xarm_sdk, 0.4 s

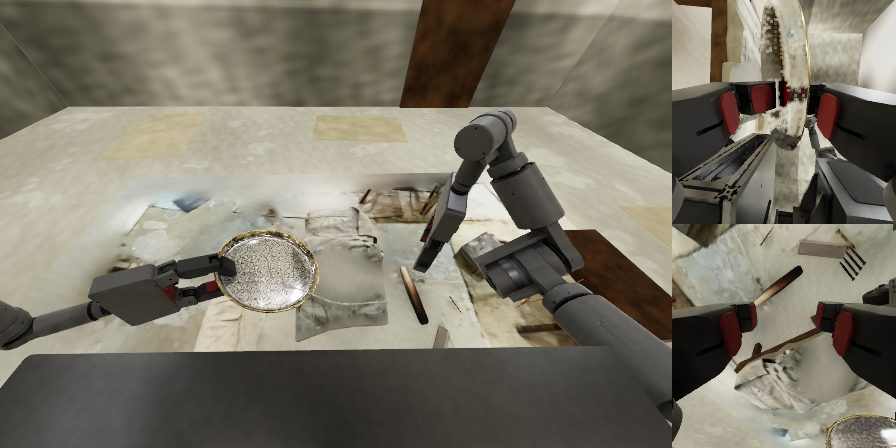R 566 -330 404, 2 -1 -100, -90 44 -3, 106. L 462 262 478, 40 -91 -9, 1 -9 100, 2. Base. Camera 137 -1 1030, 67 -3 -74, -2 -100 2
right.set_servo_cartesian([565.8, -330.1, 404.2, -178.6, -0.1, -116.2])
right.set_gripper_position(850)
left.set_servo_cartesian([462.5, 261.9, 478.0, 94.9, -1.6, 23.7])
left.set_gripper_position(14)
base.move(0.0, 0.0, 0.0)

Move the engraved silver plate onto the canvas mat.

right.set_servo_cartesian([567.7, -344.3, 400.2, -179.1, -0.2, -119.7])
left.set_servo_cartesian([459.0, 284.7, 478.2, 95.4, -0.7, 25.4])
left.set_gripper_position(0)
